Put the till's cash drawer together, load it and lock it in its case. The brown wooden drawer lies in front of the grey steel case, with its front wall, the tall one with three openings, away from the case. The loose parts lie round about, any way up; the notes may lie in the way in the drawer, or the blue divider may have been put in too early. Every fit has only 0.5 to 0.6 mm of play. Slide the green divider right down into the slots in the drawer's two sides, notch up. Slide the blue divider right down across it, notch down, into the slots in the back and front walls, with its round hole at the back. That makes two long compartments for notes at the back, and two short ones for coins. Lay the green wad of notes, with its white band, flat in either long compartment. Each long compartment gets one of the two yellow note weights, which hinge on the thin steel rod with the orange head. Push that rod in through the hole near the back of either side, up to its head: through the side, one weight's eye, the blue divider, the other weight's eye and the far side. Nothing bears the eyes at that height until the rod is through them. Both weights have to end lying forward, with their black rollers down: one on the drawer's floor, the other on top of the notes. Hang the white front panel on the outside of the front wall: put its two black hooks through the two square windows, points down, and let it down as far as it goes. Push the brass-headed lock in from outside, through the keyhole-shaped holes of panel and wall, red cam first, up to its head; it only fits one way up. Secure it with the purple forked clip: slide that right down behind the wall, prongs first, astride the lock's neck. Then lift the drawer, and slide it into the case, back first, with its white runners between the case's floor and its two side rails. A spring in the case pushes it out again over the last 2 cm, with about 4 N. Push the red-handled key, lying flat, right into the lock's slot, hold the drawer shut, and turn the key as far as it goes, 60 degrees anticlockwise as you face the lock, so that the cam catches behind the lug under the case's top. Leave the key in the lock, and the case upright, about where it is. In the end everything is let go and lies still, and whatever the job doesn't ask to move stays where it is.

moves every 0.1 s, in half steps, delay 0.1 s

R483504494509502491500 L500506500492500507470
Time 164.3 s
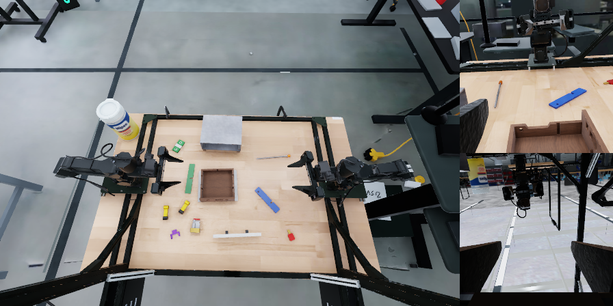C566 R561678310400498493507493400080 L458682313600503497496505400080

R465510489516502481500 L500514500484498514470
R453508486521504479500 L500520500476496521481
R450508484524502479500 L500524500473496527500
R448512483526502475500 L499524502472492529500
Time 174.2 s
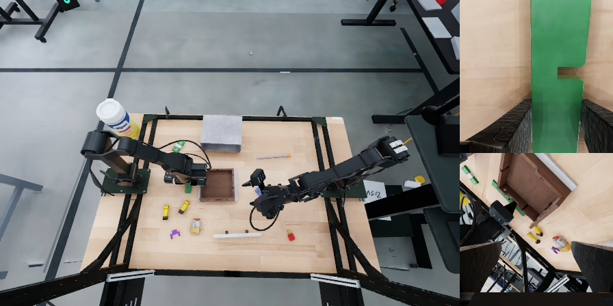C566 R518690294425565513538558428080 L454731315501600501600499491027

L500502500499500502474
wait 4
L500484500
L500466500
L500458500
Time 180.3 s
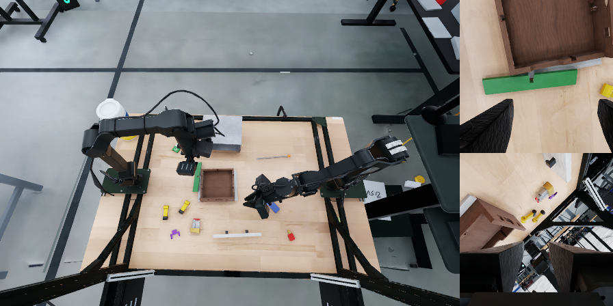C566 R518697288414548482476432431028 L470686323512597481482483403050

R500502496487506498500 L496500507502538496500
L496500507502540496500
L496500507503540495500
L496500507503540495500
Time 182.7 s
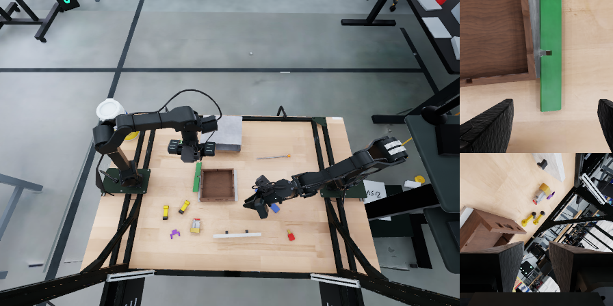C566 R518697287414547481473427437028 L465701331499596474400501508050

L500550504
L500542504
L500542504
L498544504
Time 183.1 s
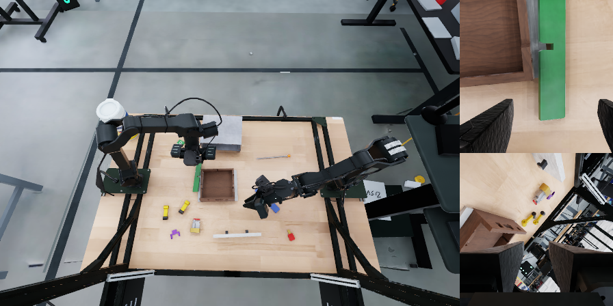C566 R518697287414547481473427437028 L465711332499597474400501508050

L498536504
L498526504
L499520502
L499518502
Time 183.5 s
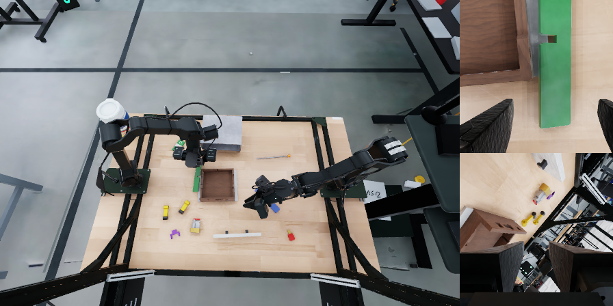C566 R518697287414547481473427437028 L465718333499597474400501508050

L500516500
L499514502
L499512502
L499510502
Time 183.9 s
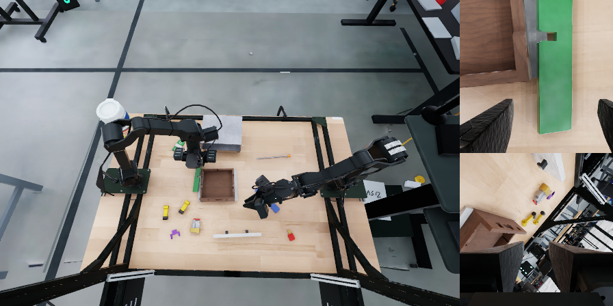C566 R518697287414547481473427437028 L465721333499597474400501508050

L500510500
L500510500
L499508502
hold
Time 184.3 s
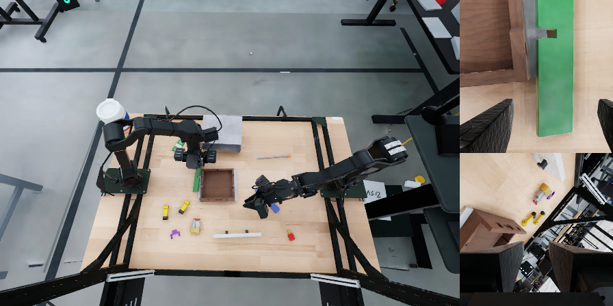C566 R518697287414547481473427437028 L465723333499597474400501508050

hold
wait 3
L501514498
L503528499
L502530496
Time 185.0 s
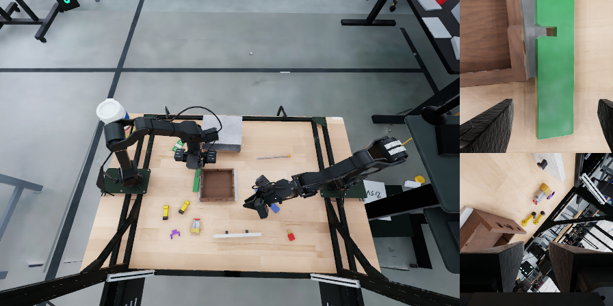C566 R518697287414547481473427437028 L465725333499597474400501508050

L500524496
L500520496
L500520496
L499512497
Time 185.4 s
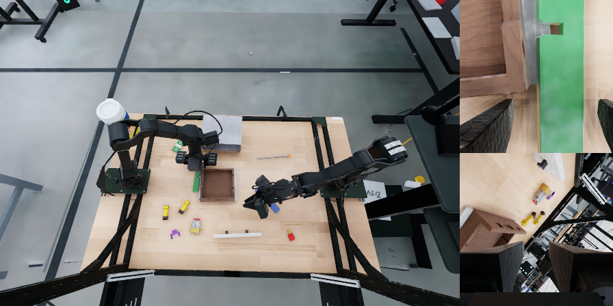C566 R518697287414547481473427437028 L465730332499597474400501509050

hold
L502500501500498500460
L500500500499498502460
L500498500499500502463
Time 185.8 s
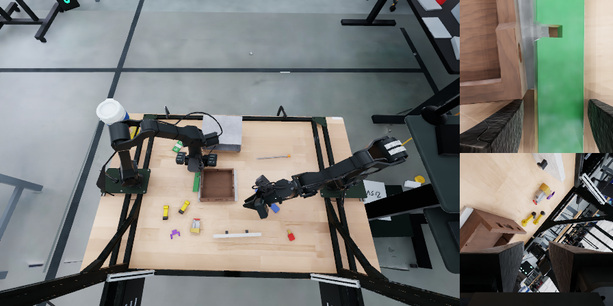C566 R518697287414547481473427437028 L465731332499597474400501508033

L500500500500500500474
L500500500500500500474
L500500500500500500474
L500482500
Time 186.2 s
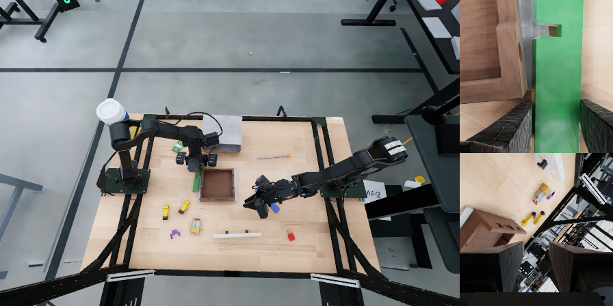C566 R518697287414547481473427437028 L465731332499596474400501508027

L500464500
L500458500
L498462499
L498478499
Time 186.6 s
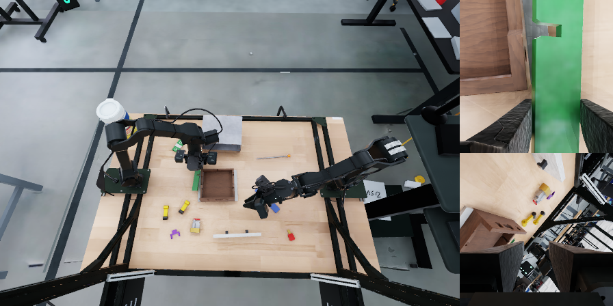C566 R518697287414547481473427437028 L466724332499597474400501508027

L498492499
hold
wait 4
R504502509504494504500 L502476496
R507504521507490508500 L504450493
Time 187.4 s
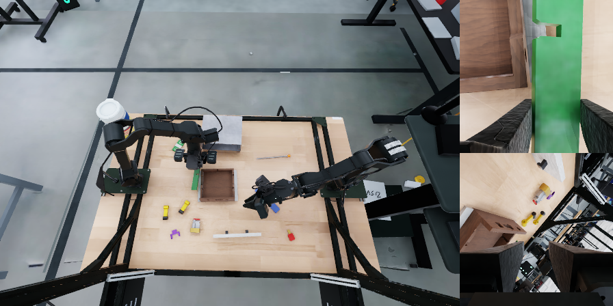C566 R518697287414547481474427436028 L465722332499597474400501508027

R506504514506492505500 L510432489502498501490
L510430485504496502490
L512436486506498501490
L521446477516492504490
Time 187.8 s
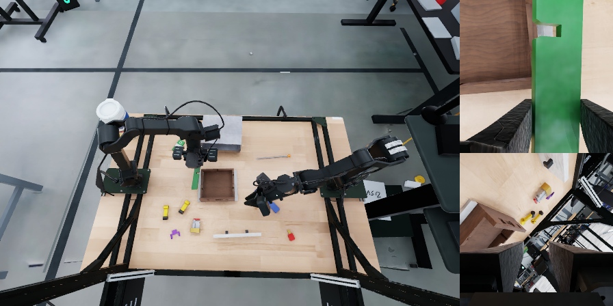C566 R519698289413545479479429433028 L467709330499597475400500507027

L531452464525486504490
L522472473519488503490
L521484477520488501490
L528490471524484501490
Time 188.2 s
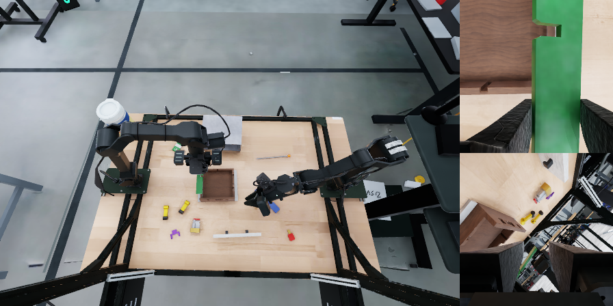C566 R519698289413545479479429433028 L472702324498599488400498500027

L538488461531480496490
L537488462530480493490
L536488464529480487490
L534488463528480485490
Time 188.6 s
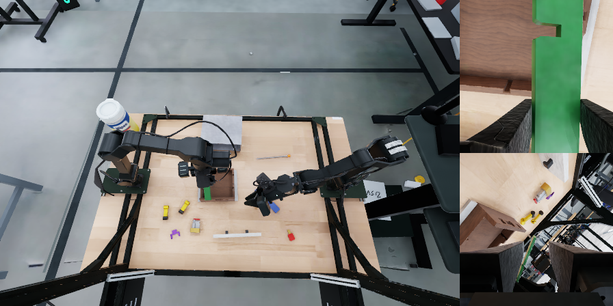C566 R519698289413545479479429433028 L478700317501600508401502487027

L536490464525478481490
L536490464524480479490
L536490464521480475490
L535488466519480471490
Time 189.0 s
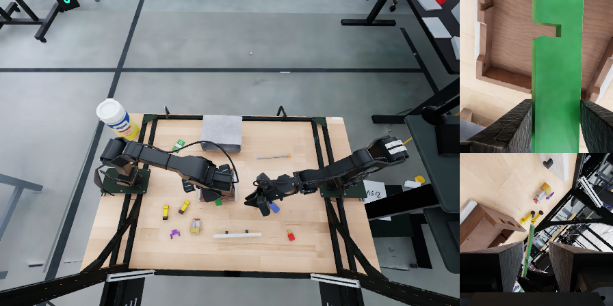C566 R519698289413545479479429433028 L485698310511596527405518475027

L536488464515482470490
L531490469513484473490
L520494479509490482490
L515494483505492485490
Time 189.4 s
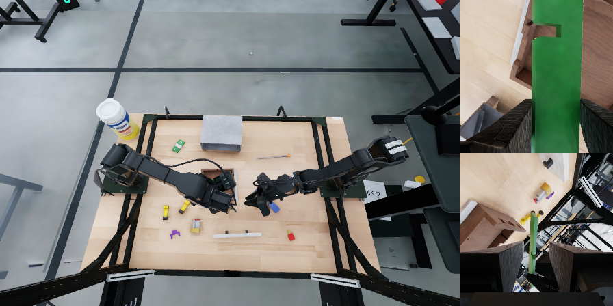C566 R519698289413545479479429433028 L491696303525589539413538468027

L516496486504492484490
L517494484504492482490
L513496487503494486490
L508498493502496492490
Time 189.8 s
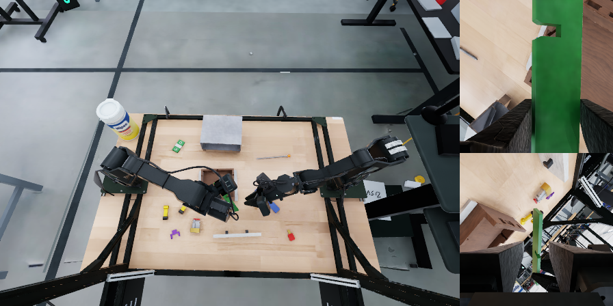C566 R519698289413545479479429433028 L494695300532585543420548465027

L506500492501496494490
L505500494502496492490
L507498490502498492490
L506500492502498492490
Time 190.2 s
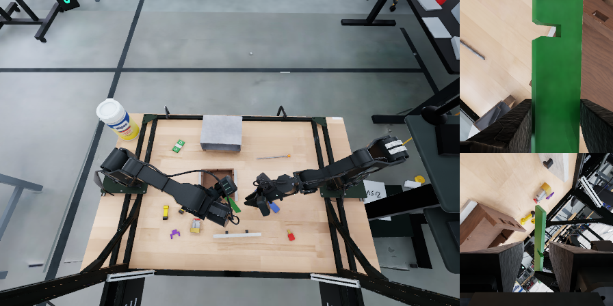C566 R519698289413545479479429433028 L496695299536582544423553464027

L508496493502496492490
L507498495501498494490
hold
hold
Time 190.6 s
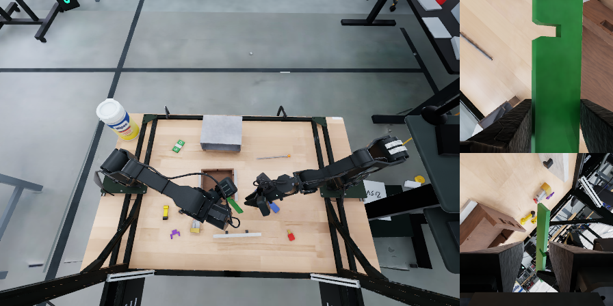C566 R519698289413545479479429433028 L497694298539580546426556463027

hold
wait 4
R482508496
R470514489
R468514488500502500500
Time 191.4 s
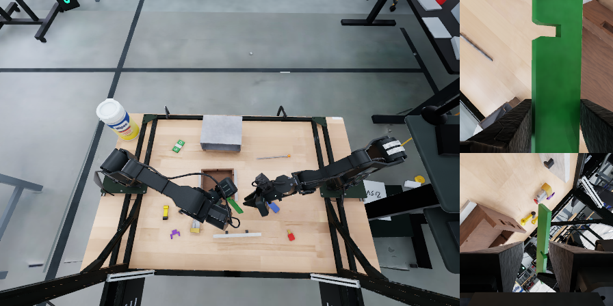C566 R517699289414546479479429433028 L497694298539580545426557463027

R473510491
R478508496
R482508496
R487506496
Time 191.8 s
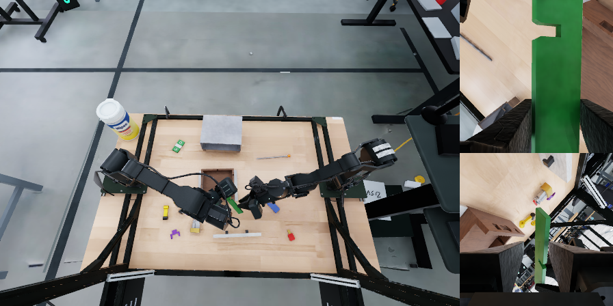C566 R512701287413546480478429433028 L497695298539580546426556463027

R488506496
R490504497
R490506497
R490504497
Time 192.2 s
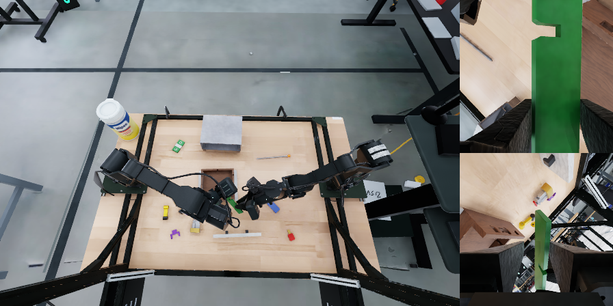C566 R510702286413546480478429433028 L497695298539580546426556463027

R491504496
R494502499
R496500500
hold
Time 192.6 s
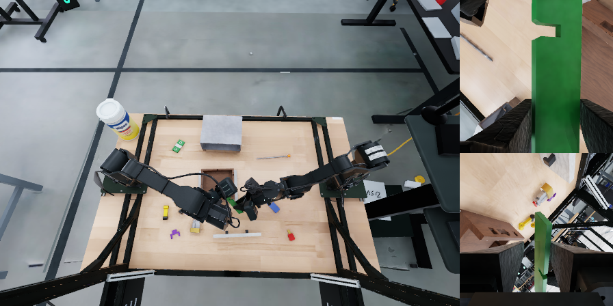C566 R508703286413546480478429433028 L497694298539580545426557463027

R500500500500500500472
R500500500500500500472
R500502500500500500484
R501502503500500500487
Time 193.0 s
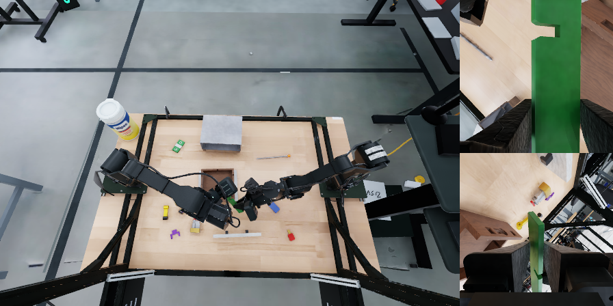C566 R508702286413545479479428433013 L497695298538580546426556463027

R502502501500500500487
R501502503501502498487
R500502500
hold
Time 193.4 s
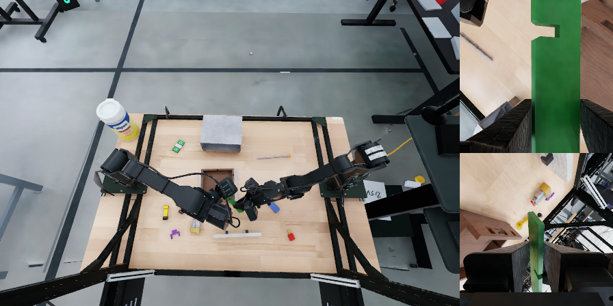C566 R508702286413545480479429433013 L497695298538580546426556463027

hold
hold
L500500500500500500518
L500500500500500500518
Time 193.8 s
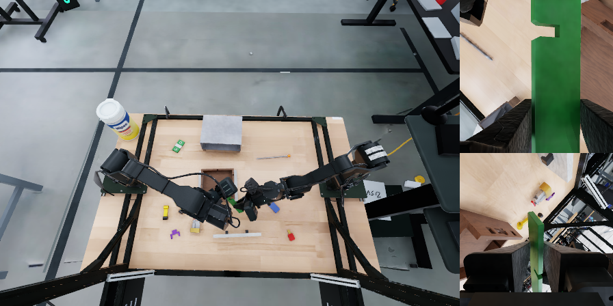C566 R508702286413545480478429433012 L497695298539580546426557463028

R501502503500500500489 L499500502500500500515
R499496497499498502495
R499496497499498502495
R499496497499500502495
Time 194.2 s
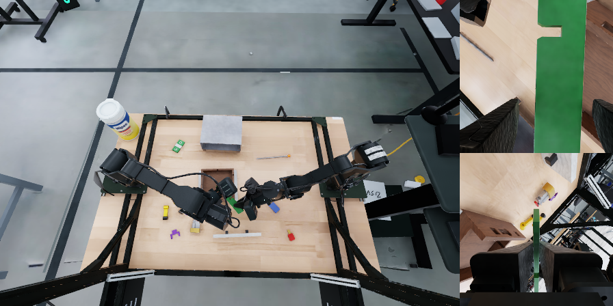C566 R508703286413546481477429433006 L497694298539580545426557463043

hold
hold
hold
L490482488
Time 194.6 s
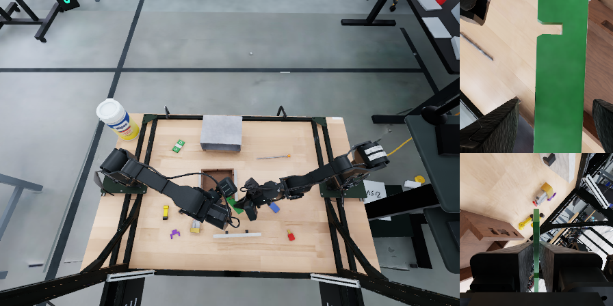C566 R508703286413546480478429433006 L497694298539580546426557463043

L482464478
L481454475
L481460479
L490476488
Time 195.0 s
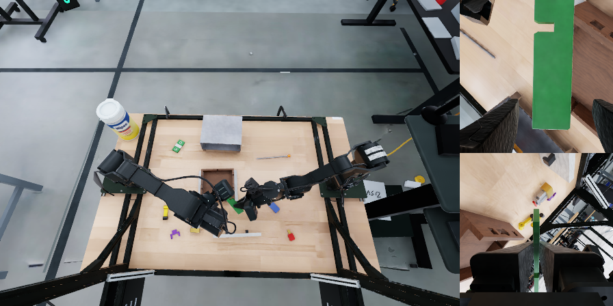C566 R508703286413545480478429433006 L493687293539580546426557463043

L497492496
hold
hold
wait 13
L472498511490496502537
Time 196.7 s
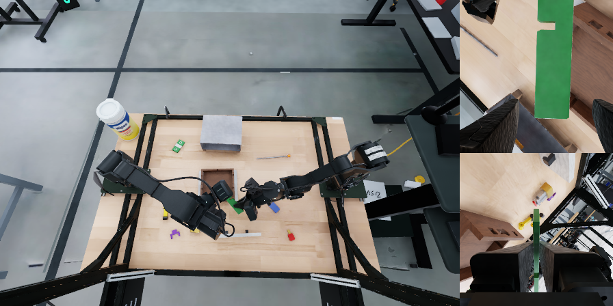C566 R508703286413545480478429434006 L493686293539580546426557463043

L445494520479492503537
L432498524470490503524
L433502527465490503506
L457504519477494502500
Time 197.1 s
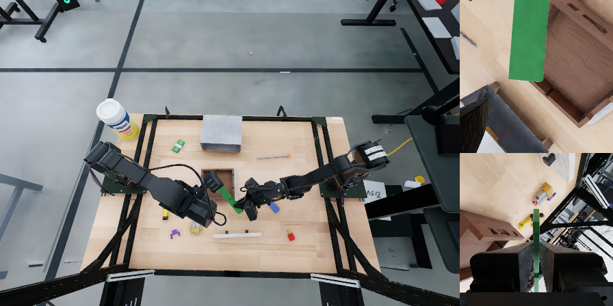C566 R508703286413545480478429434006 L483685297535587535428549451079

R496498509511496492495 L471510513475494501500
R492494516521494486495 L472516515469492500500
R488490523527492482495 L475524519462490501500
R487490525530490479495 L481526515461490498500
